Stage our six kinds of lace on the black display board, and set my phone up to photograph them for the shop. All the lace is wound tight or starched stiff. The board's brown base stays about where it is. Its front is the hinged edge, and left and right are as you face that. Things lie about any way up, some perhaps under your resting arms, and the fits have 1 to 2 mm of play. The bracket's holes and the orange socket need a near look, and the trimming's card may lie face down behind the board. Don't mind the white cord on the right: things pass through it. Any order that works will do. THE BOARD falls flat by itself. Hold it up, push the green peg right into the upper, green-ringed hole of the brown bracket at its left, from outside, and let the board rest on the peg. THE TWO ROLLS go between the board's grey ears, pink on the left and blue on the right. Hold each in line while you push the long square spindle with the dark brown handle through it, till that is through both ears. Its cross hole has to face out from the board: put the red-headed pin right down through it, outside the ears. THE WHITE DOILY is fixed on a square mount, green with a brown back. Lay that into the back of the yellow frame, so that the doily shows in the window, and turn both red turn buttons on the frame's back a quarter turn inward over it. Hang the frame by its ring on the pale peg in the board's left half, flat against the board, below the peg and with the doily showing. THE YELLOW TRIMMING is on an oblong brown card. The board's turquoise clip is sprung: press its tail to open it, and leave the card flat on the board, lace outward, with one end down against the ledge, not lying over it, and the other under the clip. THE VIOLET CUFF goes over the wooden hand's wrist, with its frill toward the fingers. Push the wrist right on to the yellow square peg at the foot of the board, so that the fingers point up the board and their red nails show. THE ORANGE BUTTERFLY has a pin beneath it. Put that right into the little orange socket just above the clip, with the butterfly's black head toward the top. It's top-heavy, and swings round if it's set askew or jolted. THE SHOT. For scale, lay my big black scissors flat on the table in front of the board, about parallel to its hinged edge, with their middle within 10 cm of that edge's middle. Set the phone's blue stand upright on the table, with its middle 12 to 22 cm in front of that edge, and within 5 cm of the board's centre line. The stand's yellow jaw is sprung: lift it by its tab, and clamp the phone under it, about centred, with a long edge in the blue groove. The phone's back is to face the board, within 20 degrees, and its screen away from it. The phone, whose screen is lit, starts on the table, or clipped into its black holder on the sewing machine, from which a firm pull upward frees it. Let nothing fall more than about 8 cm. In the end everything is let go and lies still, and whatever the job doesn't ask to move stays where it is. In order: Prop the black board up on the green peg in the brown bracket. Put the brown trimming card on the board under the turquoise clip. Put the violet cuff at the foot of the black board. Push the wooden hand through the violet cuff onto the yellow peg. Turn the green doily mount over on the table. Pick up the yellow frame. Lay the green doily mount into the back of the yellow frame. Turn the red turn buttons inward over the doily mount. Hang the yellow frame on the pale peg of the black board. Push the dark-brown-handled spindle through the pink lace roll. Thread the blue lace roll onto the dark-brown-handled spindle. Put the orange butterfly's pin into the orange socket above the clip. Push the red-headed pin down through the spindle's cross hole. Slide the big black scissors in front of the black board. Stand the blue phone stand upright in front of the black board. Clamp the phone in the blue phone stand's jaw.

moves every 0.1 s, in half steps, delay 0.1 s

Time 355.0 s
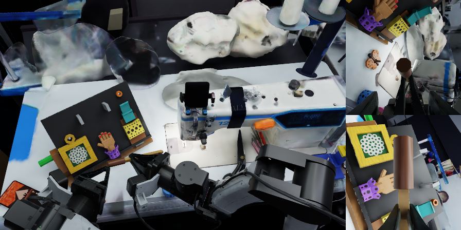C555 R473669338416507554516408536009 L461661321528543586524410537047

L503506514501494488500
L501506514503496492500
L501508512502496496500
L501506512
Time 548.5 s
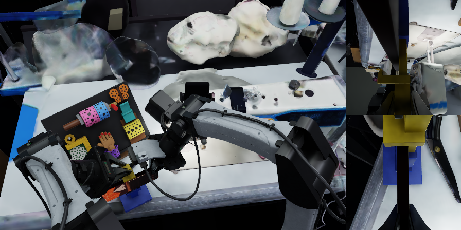C555 R486678331454586477455500589009 L473665326568565534456500590016

R506510500 L500526500
R506508500 L500522500
R506508500 L500518500
R506508500 L500516498
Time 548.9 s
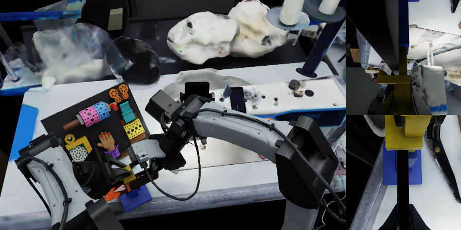C555 R486679332454586477454500589009 L473667326568565534456500590016

R506508500 L500514498
R506508500 L502512500
R506508502 L502506500
R506508500 L500504500
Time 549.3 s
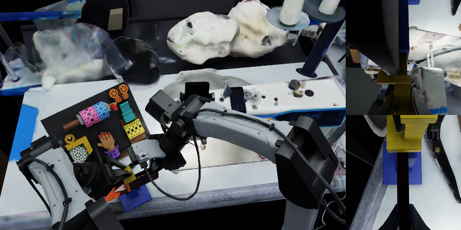C555 R486679331454586477454500589009 L473668326568565534456500590016

R506508500
R506508502
R506508500
R504506502500502496532 L500502498500502500532
R504504502500502498532 L502502498500502500532
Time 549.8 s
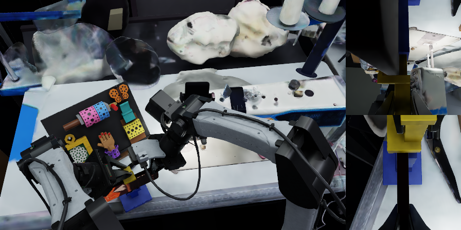C555 R486679332454586477454500589012 L473669327568565534456499590020

R506502500500502496524 L500502498498500500522
R508494497 L500504496
R510494495 L498504496
R510492495 L498504496
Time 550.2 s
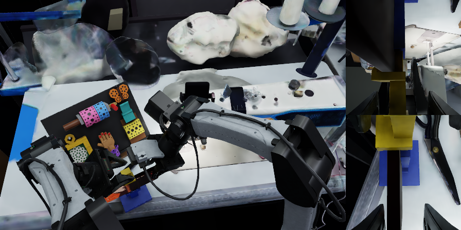C555 R486680332454586477454499589039 L473668327569564535456498590046

R510492495 L498504496
R510492495 L500504496
R510492495 L500504496
R508492495 L498504496
R506490496 L498502498
R502490498
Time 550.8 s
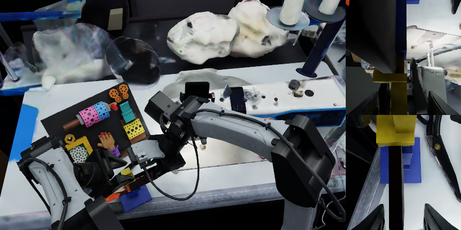C555 R487681332455586477455501589039 L473668327569564534456499590046

R500488500
R498488500
R498488502
R496488502
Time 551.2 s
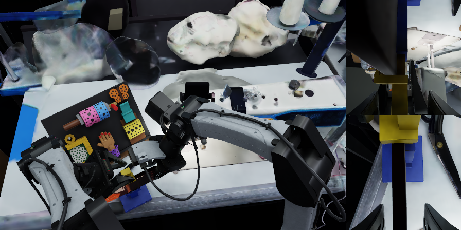C555 R487681332456587477455501589039 L473669326568565534456500590046

R496490502
R496494502
R498496502
hold
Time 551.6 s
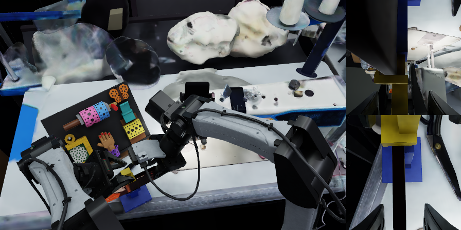C555 R487679332455587477455500589039 L473669326568565534456500590046

hold
R500492500 L496496498
R500486500 L492490495
R502474500 L483482493
R504464498 L473474492
R508456495 L463470489501502508500
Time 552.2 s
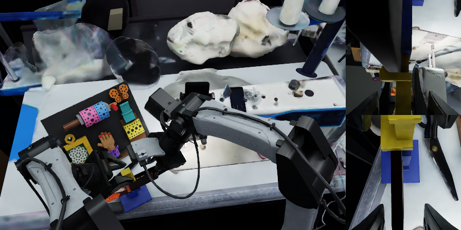C555 R486677332455586478455499589039 L472668326569565533455502589046

R511454493 L461470485499504512500
R517454483 L455472484492506521500
R520454476 L447476484486504529500
R518472477 L461486487488504523500
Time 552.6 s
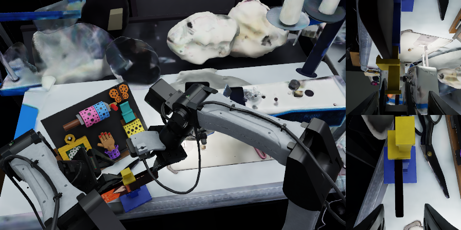C555 R487668332453586479455498589039 L465663325564570532455500589046

R518478473 L463492487488502523500
R520486472 L467498487486502521500
R520488470 L462496493488500521500
R520490472 L464496497488500519500
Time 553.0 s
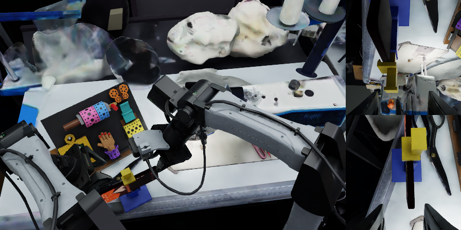C555 R489662329454586478455498589039 L460662324556578527457499590046

R518498475 L472498496491498515500
R516508477494500494500 L476500496493498513500
R516514479494500494500 L478498498493500513500
R518516479494500494500 L478496500495500514500
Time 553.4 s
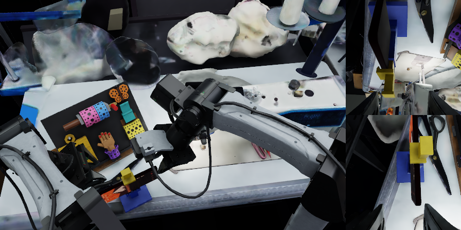C555 R491658326452585479455497589039 L457662323551583524457501590046

R518514479494500494500 L476496502495500514500
R516512479496500494500 L480498500497500512500
R513516483496500494500 L484498501497500510500
R511520487496500494500 L488498501499500508500
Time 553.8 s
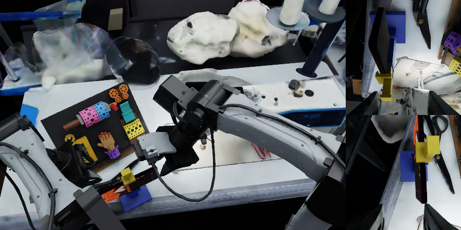C555 R492657324452585479455497589039 L454662323547585522457501590046

R509522493494500494500 L490496503
R506522494494500494500 L492496503
R506522494494500494500 L492496505
R506520494496500494500 L494496506
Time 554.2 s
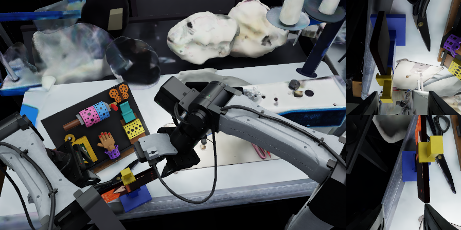C555 R493657323453585479455497589039 L454662323546586521456501590046

R504520494496500494500 L496498504
R502514498
R500510498
R500508500
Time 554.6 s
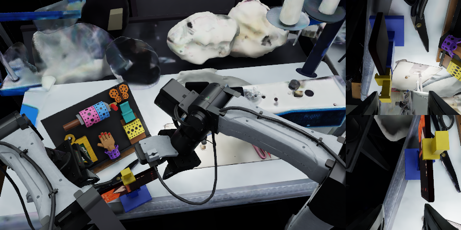C555 R494659322454586478455499589039 L453661323545587521456501590046

R500508500
R498506500
R498504500
R498504500
R500504502
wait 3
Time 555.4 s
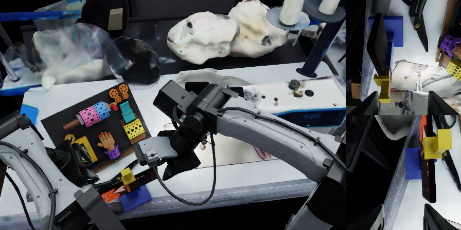C555 R494660322455586477455500589039 L453661323544587521456500590046

hold
hold
hold
hold
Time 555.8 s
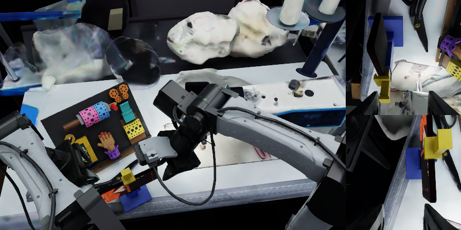C555 R494660322455586477455500589039 L453661323544587522456500590046

hold
hold
hold
hold
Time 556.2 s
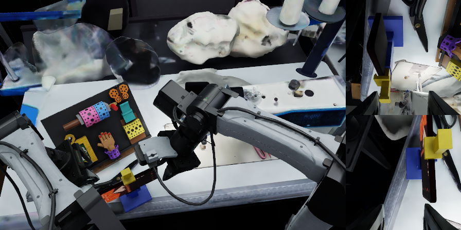C555 R494660322455586477455500589039 L453661323544587522456500590046

hold
hold
hold
hold
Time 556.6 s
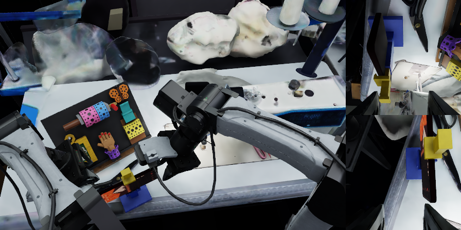C555 R494660322455586477455500589039 L453661323544587522456500590046

done
